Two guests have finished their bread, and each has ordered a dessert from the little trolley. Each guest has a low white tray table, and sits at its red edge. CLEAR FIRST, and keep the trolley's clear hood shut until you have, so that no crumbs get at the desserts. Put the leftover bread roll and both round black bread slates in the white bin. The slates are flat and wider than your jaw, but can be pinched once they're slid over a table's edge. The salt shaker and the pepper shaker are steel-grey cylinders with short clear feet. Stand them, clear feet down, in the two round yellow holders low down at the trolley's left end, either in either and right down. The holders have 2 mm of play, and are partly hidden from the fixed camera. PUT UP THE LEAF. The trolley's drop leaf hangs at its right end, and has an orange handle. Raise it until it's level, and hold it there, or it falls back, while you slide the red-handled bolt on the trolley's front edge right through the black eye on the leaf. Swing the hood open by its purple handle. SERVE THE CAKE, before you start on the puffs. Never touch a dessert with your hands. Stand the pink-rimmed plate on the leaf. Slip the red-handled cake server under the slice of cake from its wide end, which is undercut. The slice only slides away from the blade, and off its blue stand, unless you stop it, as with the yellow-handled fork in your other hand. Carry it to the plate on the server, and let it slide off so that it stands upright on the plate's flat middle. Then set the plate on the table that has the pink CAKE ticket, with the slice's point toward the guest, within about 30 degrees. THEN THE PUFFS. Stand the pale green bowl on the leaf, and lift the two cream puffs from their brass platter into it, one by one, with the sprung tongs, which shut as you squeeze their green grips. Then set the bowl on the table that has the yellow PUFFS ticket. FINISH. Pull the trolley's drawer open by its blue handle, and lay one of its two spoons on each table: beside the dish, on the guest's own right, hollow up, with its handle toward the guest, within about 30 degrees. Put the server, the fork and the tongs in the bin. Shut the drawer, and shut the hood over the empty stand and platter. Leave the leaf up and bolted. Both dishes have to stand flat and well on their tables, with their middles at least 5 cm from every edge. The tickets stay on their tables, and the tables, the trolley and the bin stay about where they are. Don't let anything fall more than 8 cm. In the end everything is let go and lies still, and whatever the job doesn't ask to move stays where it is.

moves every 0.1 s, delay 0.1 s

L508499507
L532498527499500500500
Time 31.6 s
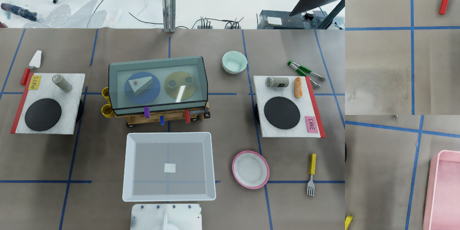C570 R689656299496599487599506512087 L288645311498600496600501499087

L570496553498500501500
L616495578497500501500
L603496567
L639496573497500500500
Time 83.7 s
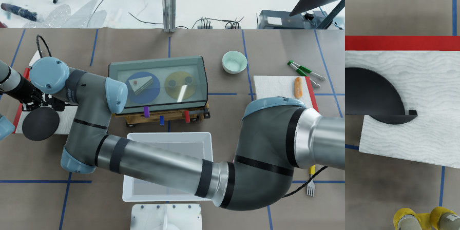C570 R432664320499599517490483598040 L369676325500600500501500600001

R499504503492500499490 L502499489
R500503502494500500490 L502495495
R500502501495500500490 L502490500
L502486502500501498530
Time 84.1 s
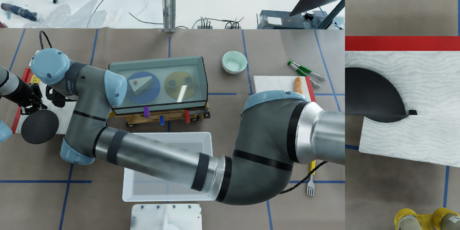C570 R432665320499599510490490599040 L369675322500600500501500600001

L501483504500501497530
L501480505500500495530
L501480504500500494530
L500481503500500494517
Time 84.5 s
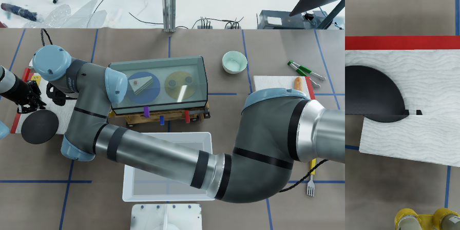C570 R432665321499600509490491599040 L369672322502600499501501600021

L501485503501500495500
L501486502501500495500
L501487502501500495500
L501488502500500494500
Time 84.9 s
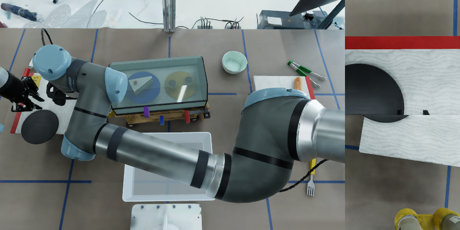C570 R432665321499600508490492599040 L369668323506600500501500600031

L501488502500500494500
L500489502500500495500
L500490502500500495500
L499491502500500496500
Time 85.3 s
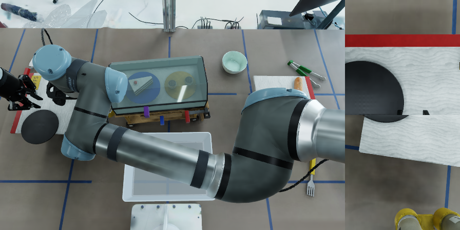C570 R432665321499600508490492599040 L370666323511599500501500600031

L499491502500500496500
L499492502500500496500
L499493502500500497500
L499494501
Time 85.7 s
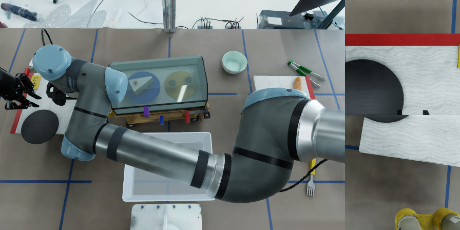C570 R432665321499600508490492599040 L370663323515599499501500600031

L500495501500500498500
L500495501
L500495502500500498500
L500495502501500497500
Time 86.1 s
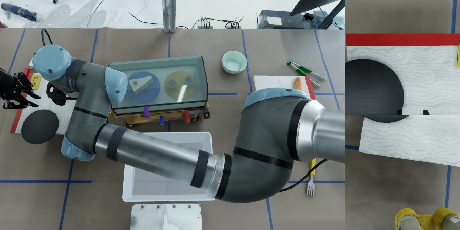C570 R432665321499600508490492599040 L370663323516599499501501600031

L500495502
L500495502
L500495502500500498500
L499495502
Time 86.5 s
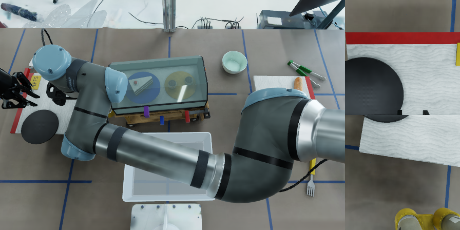C570 R432665321499600508490492599040 L370661323518598500501500600031

L500495502500500498500
L499495502
L500496502500500497500
L499497501
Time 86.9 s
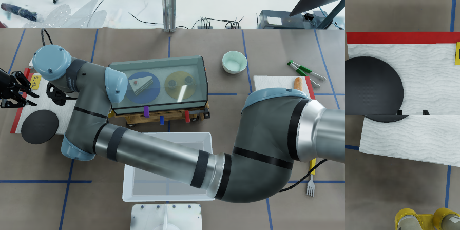C570 R432665321499600508490492599040 L370660323519598500501500600031

L499498501
L499499501
L499499502
L499499502
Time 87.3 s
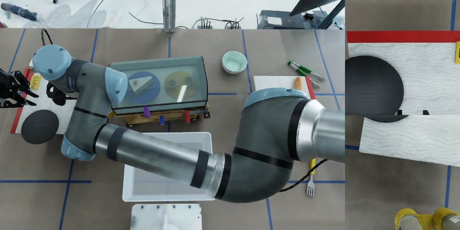C570 R432665321499600508490492599040 L370660323521598500501500600031

L499499502
hold
hold
hold
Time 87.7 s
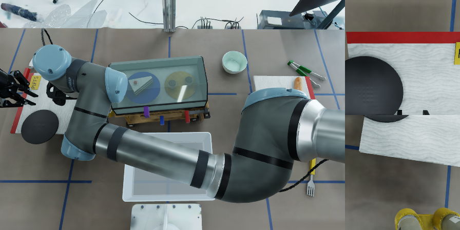C570 R432665321499600508490492599040 L370660323521598500501500600031

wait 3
R499503501497500500490
R499506503494500499490
R499508504493500499490
R499509505492500499490
R499512504494500499490
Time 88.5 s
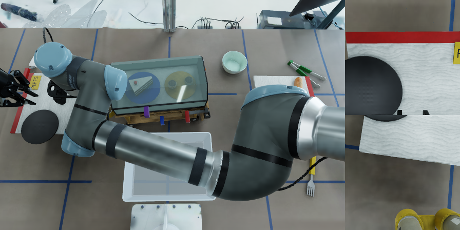C570 R432667321500600504490496599040 L370659323521598500501500600031

R499514503496500500490
R499512503
R499508502
R499504502500500500514
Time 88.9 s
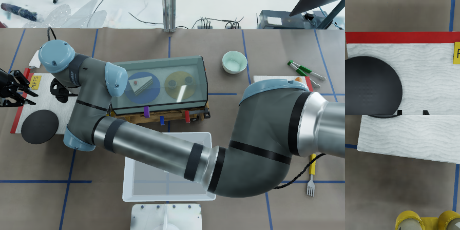C570 R431670321500600500490500599040 L370659323521598500501500600031

R500502502500500500514
R501502502500500500514
R501502502500500500514
R502502502500500500513
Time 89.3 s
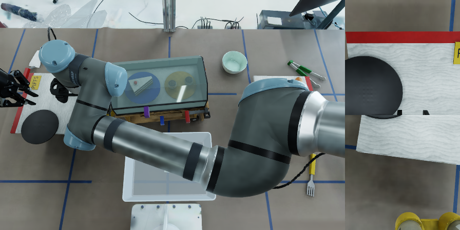C570 R431670321500600500490500599047 L370660323521598500501500600031

R501501502
R501500502
R501500502
R501501502
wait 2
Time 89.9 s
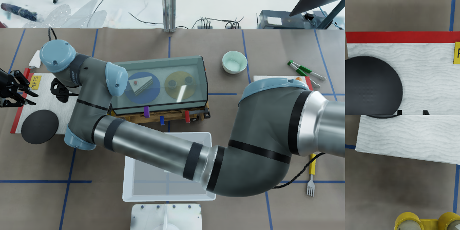C570 R431670322500600500490500599054 L370660323521598500501500600031

hold
R501494499
R500488499
R500482499
R499477499
R499478499
R499477499
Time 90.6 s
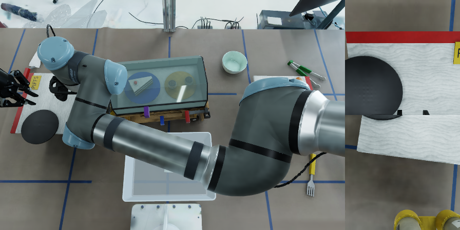C570 R432667322500600500490500599054 L370660323521598500501500600031

R499476499
R499475499
R499474499
R499476499
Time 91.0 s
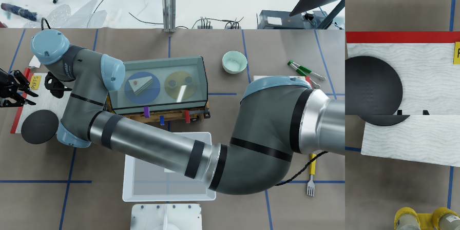C570 R432662322500600500490500599054 L370660323521598500501500600031

R499482499
R499487499
R499492499
R498495499
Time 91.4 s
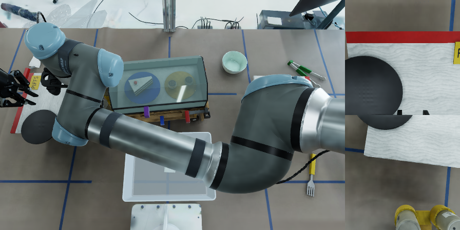C570 R432658322501600500490500599054 L370660323521598500501500600031

R498496499
R498497499
R498497499
R498497499
R498497499
R499498499
hold
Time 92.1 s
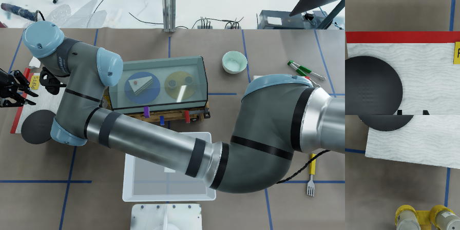C570 R431657322500600500490500599054 L370660323521598500501500600031

hold
hold
hold
R501502500
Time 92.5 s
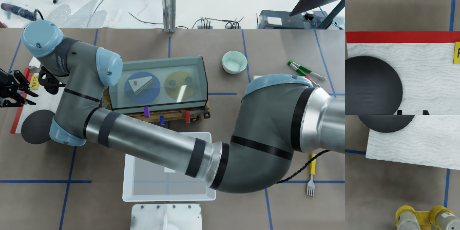C570 R431657322500600500490500599054 L370660323521598500501500600031

R501502500
R501502500
R501502500
R501502500
R503494503
R511473510
R523443519
R538408527
R555379529
R547399523
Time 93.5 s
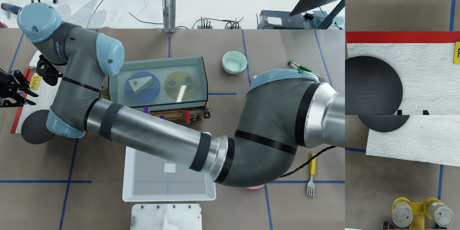C570 R437642326500600500490500599054 L370660323521598500501500600031

R559388518
R568385510
R556409505
R561408500
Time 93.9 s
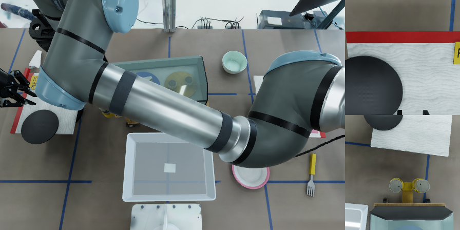C570 R449619330500600500490500599054 L370660323521598500501500600031

R559418495
R551432494
R537451495
R523470496
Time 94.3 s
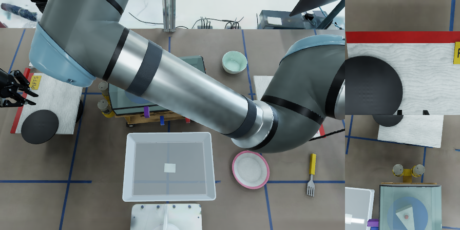C570 R463599330500600500490500599054 L370660323521598500501500600031

R513483498
R506491499
R503495500
R501497500
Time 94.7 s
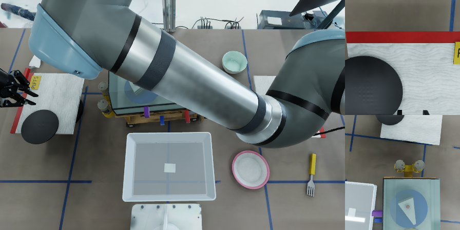C570 R467594329500600500490500599054 L370660323521598500501500600031

hold
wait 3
R503505503500502500500
R515515510499506500500
R534532521498514499500
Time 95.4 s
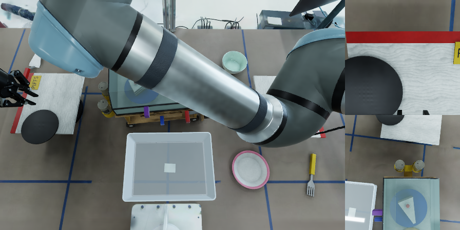C570 R468594329500600500490500600054 L370660323521598500501500600031

R560551534497523497500
R587568545497533496500
R575557538497529497500
R597567543497536496500
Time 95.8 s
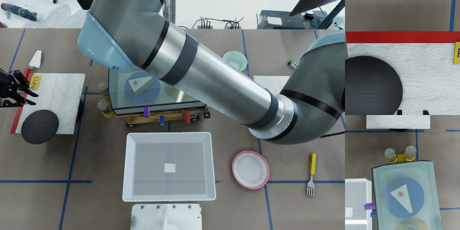C570 R480604336502600498506502600054 L370660323521598500501500600031

R620575546496542496500
R601561536497535496500
R626568538496543496500
R596550526497532497500
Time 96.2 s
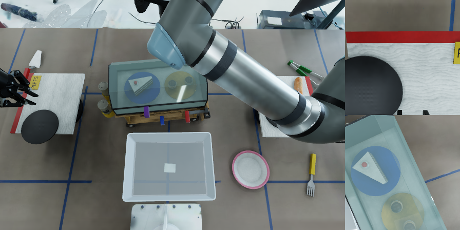C570 R504620347504600494536504593054 L370660323521598500501500600031

R623557526497541496500
R596543518498531497500
R626551516498541496500
R598538510498532497500
